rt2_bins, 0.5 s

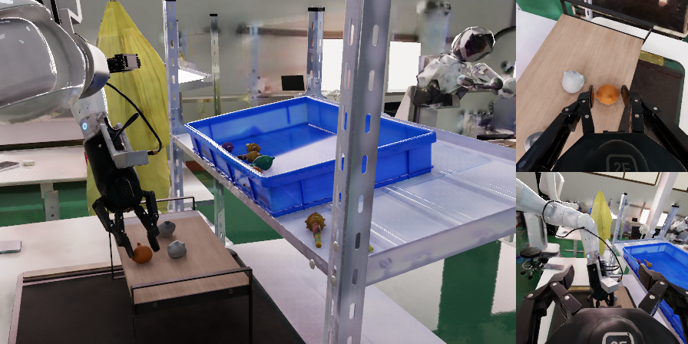R 379 -43 543, 16 98 -12, 98 -14 16, 94. L 448 33 213, 22 -64 -74, -93 -38 5, 44. Camera 349 -890 620, 32 91 -27, 94 -33 0

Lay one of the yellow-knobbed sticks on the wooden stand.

0 128 128 128 128 128 128 0 157 181 185 122 142 170 134
